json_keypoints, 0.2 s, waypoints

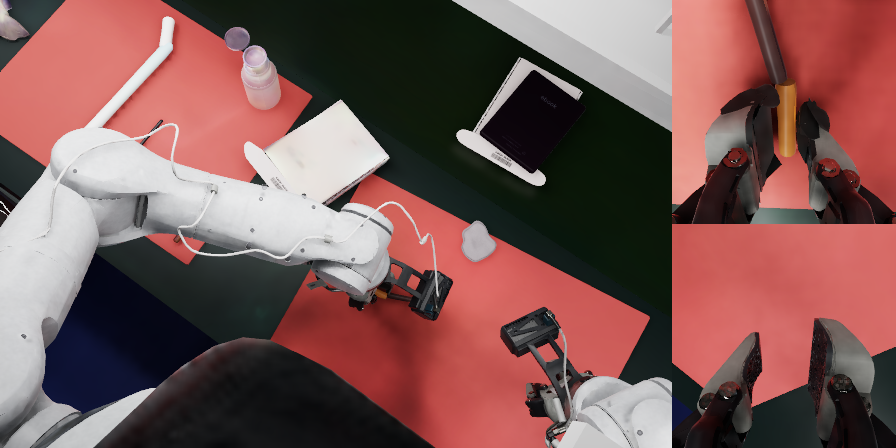R 354 -240 105, 10 18 -98, 87 -50 0, 30. L 341 39 13, 3 -17 -98, -99 -17 0, 11. Camera 188 5 1029, 20 14 -97, 57 -82 0
{"right": {"points": [341.7, -261.7, 222.7, 331.8, -227.8, 105.3, 375.3, -252.8, 105.2]}, "left": {"points": [337.3, 60.4, 131.4, 325.2, 36.9, 13.3, 356.1, 42.1, 13.3]}}

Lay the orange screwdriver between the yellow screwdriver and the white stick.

{"right": {"points": [341.6, -261.6, 222.8, 331.0, -227.6, 105.3, 376.0, -253.3, 105.2]}, "left": {"points": [337.2, 60.1, 131.5, 330.7, 37.9, 13.3, 350.4, 41.2, 13.3]}}
